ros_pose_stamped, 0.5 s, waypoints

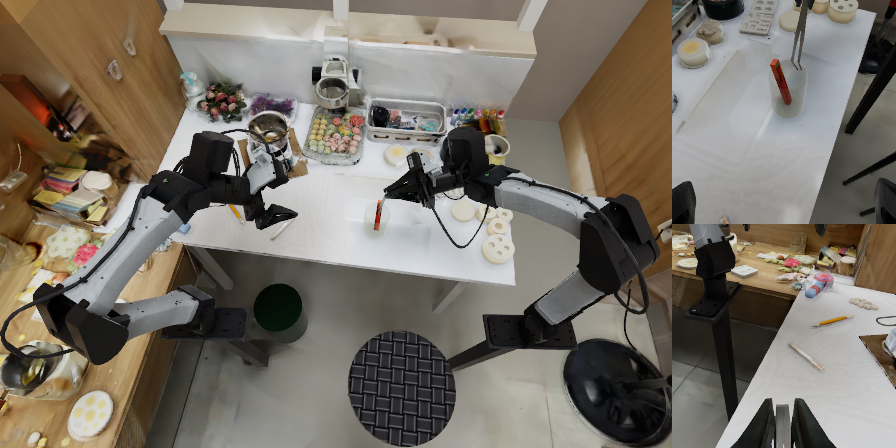R 257 -47 224, -16 96 -24, 98 18 9, 11. L 217 180 265, 25 -78 -58, -95 -30 0, 87. Camera -192 50 933, 46 3 -89, 3 -100 -2
right_pose: {position: {x: 0.2572, y: -0.0466, z: 0.2241}, orientation: {x: -0.481, y: -0.623, z: -0.420, w: 0.452}}
right_gripper: {position: 0.0110}
left_pose: {position: {x: 0.2167, y: 0.1803, z: 0.2654}, orientation: {x: 0.716, y: -0.526, z: 0.371, w: 0.272}}
left_gripper: {position: 0.0869}

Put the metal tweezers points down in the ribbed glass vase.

right_pose: {position: {x: 0.2608, y: -0.0394, z: 0.1587}, orientation: {x: -0.464, y: -0.627, z: -0.426, w: 0.458}}
right_gripper: {position: 0.0000}
left_pose: {position: {x: 0.2169, y: 0.1804, z: 0.2656}, orientation: {x: 0.716, y: -0.525, z: 0.371, w: 0.272}}
left_gripper: {position: 0.0880}
